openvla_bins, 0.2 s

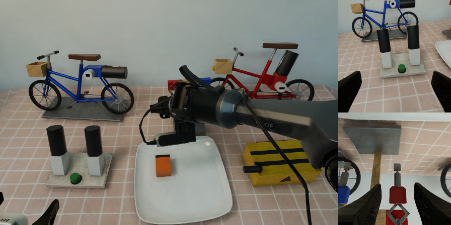R 22 -16 602, -7 0 100, -99 13 -7, 47. L -263 168 397, 4 -41 91, 99 12 2, 99. Camera 541, -2 -70 -72

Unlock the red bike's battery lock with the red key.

128 128 132 128 128 128 117 128 128 128 128 128 128 255
